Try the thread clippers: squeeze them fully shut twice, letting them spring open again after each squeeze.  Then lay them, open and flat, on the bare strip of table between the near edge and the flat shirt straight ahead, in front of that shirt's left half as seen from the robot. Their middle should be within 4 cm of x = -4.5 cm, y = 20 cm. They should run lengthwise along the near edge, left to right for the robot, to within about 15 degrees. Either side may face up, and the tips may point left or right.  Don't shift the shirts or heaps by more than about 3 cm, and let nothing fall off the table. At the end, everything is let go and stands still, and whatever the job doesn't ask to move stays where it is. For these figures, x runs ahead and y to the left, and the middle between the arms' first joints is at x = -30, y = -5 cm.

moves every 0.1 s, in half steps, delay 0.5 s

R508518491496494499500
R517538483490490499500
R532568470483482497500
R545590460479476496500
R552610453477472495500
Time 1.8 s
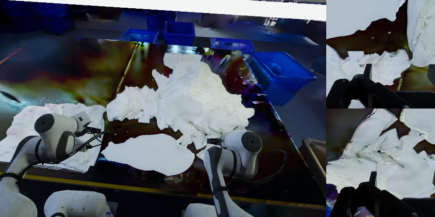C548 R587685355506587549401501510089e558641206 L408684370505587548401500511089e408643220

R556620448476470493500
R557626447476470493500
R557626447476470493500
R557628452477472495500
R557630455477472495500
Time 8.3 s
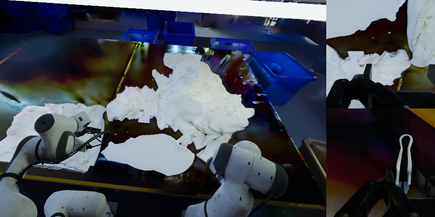C548 R619783329500600500411500454041e577621295 L408684370505587548401500511089e408643220

R499500499500500500484
R499500499500500500484
R499500499500500500517
R499500499500500500517
R499500499500500500517
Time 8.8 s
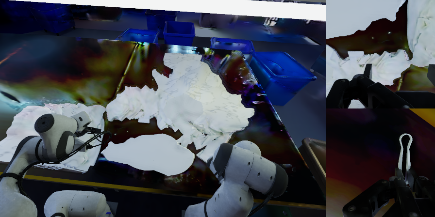C548 R619783329500600500411500453016e577621295 L408684370505587548401500511089e408643220

R499500499500500500509
hold
hold
R499500499500500500467
R499500499500500500467
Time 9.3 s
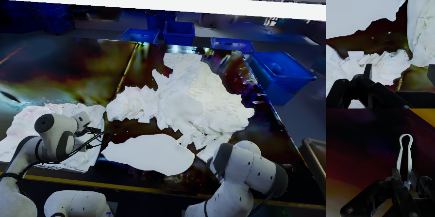C548 R619783329500600500411500453032e577621295 L408684370505587548401500511089e408643220

R499500499500500500470
R499500499500500500480
R499500499500500500484
R499500499500500500484
R499500499500500500484
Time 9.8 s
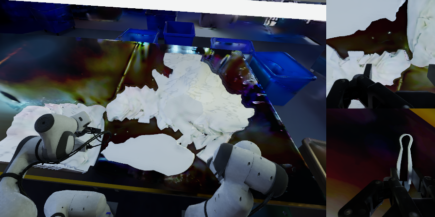C548 R619783329500600500411500453019e577621295 L408684370505587548401500511089e408643220

hold
R499500499500500500517
R499500499500500500517
R499500499500500500517
R499500501500500500510
hold
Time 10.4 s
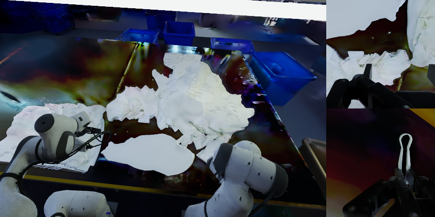C548 R619783329500600500411500453016e577621295 L408684370505587548401500511089e408643220

R501498504
R501498504
R501498504
R501498504
hold
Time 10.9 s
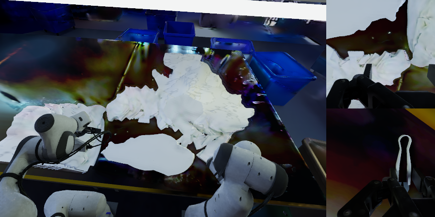C548 R618783329500600500412500453033e577621295 L408684370505587548401500511089e408643220

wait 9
R497500500499500501486
R497500500499500501486
R497500500500500503489
hold
R496494499
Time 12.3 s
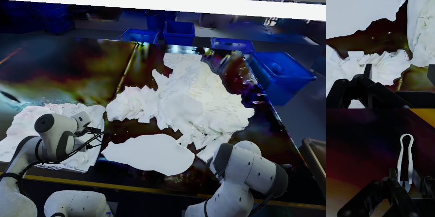C548 R619783329501600500412501453032e577621295 L408684370505587548401500511089e408643220

R499486499
R494470500
R487456502
R467448502
R449446501506502503500
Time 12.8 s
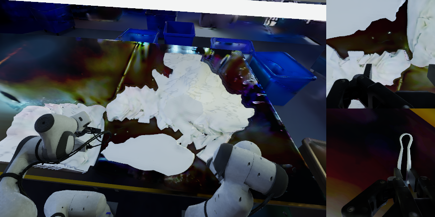C548 R619783329500600500412500453019e578620292 L408684370505587548401500511089e408643220

R452458501507504504500
R463472501507504504500
R480484497504502504500
R491494494
R497498494
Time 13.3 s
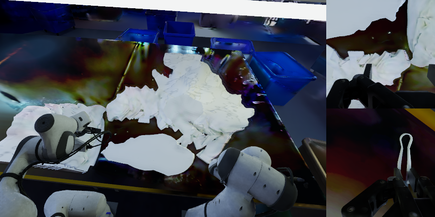C548 R619777329502600497412500452019e578618284 L408684370505587548401500511089e408643220

R497500494
R499500496
hold
hold
hold
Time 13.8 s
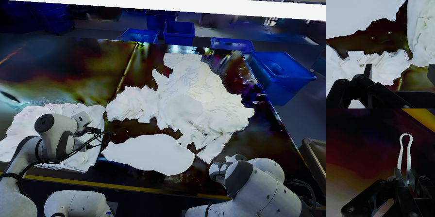C548 R614774330500600500412500453019e580616274 L408684370505587548401500511089e408643220

hold
hold
hold
hold
hold
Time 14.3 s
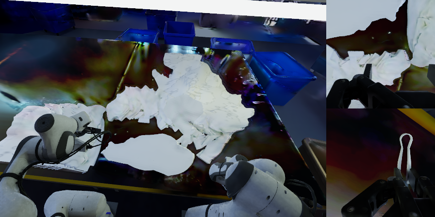C548 R614774329500600500412500453019e580616273 L408684370505587548401500511089e408643220

R479498510500494500500
R456494522500488500500
R421488535500482500500
R395484543500480500500
R366482546500478500500
R348482545501478501500
R337484539501476501500
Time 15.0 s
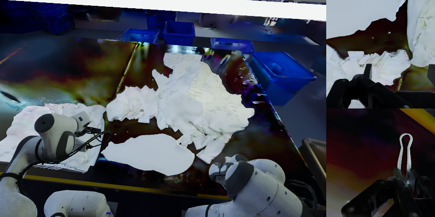C548 R612773330500600500413500451019e579616272 L408684370505587548401500511089e408643220

R332484532500476500500
R329486527500476500500
R328488523499478501500
R326490518500478503500
R328494514497478503500
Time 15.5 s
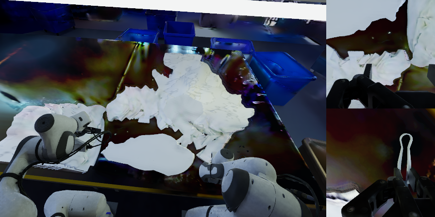C548 R590770339500600500422500438019e576615270 L408684370505587548401500511089e408643220

R329494515497478503500
R328496517497478500500
R328500517497478500500
R326506515496478499500
R326512513494478497500
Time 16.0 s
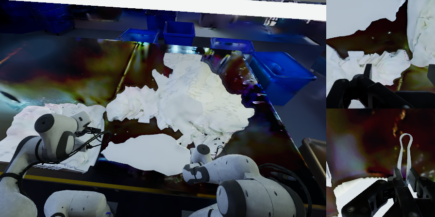C548 R555767343500600502435501424019e571615270 L408684370505587548401500511089e408643220

R325516511494478497500
R323520510493478499500
R320524507493478499500
R319528506493478499500
R318530504494478497500
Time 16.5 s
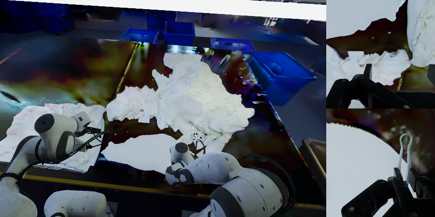C548 R527764345499600503447502415019e564615273 L408684370505587548401500511089e408643220

R316534500494478497500
R316536500493478496500
R316542497493476496500
R316546500494476497500
R318552499494476497500
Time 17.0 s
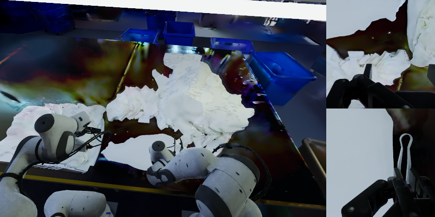C548 R497763346499600503463503407019e552618281 L408684370505587548401500511089e408643220

R319558497496476496500
R329566496496478496500
R339572494496482496500
R364580494496488496500
R385586495496494496500
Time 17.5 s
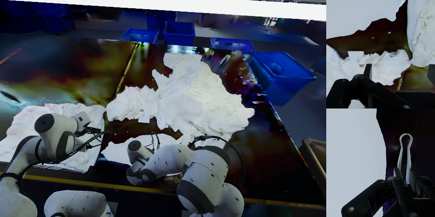C548 R462764345498600502480502402019e536625291 L408684370505587548401500511089e408643220

R415588496
R438588495
R459580494
R470572493
R477560492
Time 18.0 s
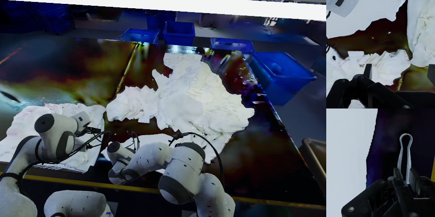C548 R438770344498600501490501400019e523634298 L408684370505587548401500511089e408643220

R479552490
R481544490
R483538489
R483536489
R484536488
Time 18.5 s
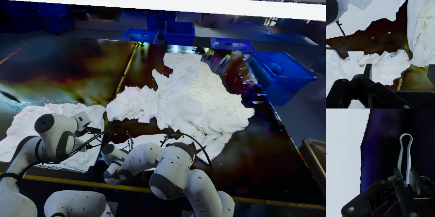C548 R434778345499600500491500400019e517641301 L408684370505587548401500511089e408643220

R484536488
R487534490
R489526497
R493514504
R499502507
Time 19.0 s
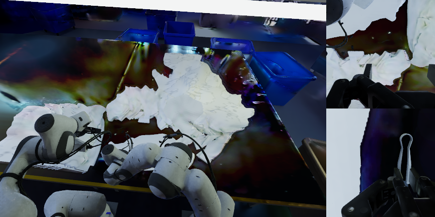C548 R433779345499600500490500400019e516642302 L408684370505587548401500511089e408643220

R503496506
R504494501
R504496499
R503496497
R503496497
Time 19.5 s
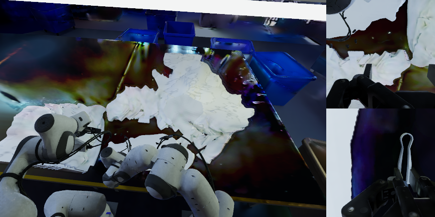C548 R431784343500600500490500400019e513645302 L408684370505587548401500511089e408643220

R503496497
R503496497
R503496497
R503496497
R503496497
R503496497
R503496497
R503496497
R504498496
R504498496
R504500496
hold
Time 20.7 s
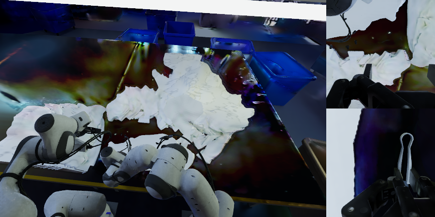C548 R431784344500600500490500400019e513645302 L408684370505587548401500511089e408643220

hold
hold
hold
hold
R500500500500500500540
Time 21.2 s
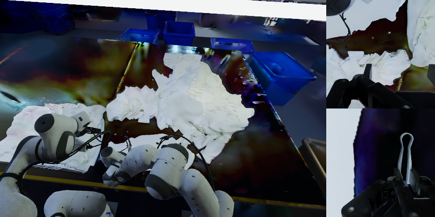C548 R432783344500600500490500400019e513645302 L408684370505587548401500511089e408643220

R500500500500500500540
R500500500500500500540
R500500500500500500540
R500482500500500500540
R500464500500500500537
R507428498500500500528
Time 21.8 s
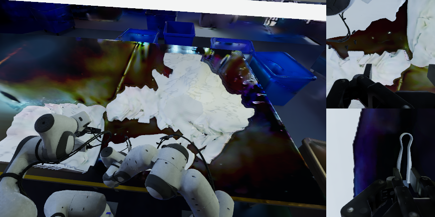C548 R432783344500600500490500400032e514645302 L408684370505587548401500511089e408643220

R517400497499500499518
R537386494497500497509
R555386492
R551422491
R539458488
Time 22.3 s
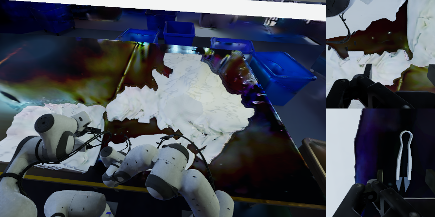C548 R431780344499600501490501400080e516642301 L408684370505587548401500511089e408643220

R524488487
R511504489493500499500
R506506491493500499500
R501504496494500500500
hold
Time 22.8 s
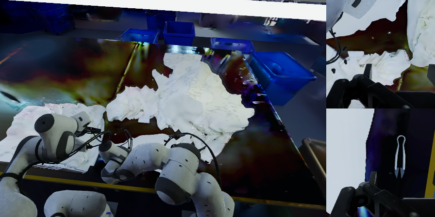C548 R436762344500600503490503401089e523633296 L408684370505587548401500511089e408643220

hold
hold
hold
R496500501
R496500501
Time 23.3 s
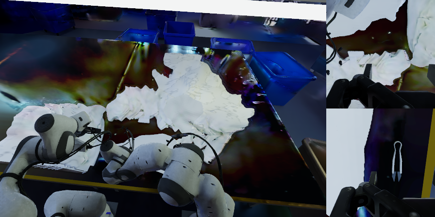C548 R438762343500600501490501401089e525632295 L408684370505587548401500511089e408643220

R496500501
R496500501
R496500501
R497502503
R497502503
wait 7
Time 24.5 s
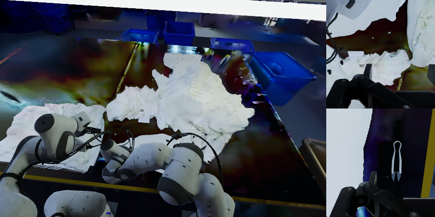C548 R437762343500600500490500400089e525632296 L408684370505587548401500511089e408643220

done
